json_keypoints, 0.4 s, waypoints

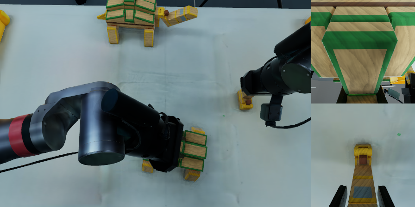R 372 -297 83, 17 0 -99, -3 100 0, 47. L 190 -62 131, -10 -61 -79, 99 -17 1, 31. Camera 154 0 623, 29 0 -96, 2 -100 1
{"right": {"points": [351.5, -297.7, 201.7, 372.6, -330.5, 83.4, 370.7, -263.8, 83.4]}, "left": {"points": [202.1, 10.4, 225.8, 215.5, -66.8, 131.3, 165.0, -58.1, 130.9]}}

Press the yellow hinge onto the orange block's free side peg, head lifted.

{"right": {"points": [351.5, -297.7, 201.7, 372.0, -308.5, 83.4, 371.3, -285.8, 83.4]}, "left": {"points": [202.1, 10.3, 225.9, 200.2, -64.4, 131.4, 180.5, -61.0, 131.2]}}
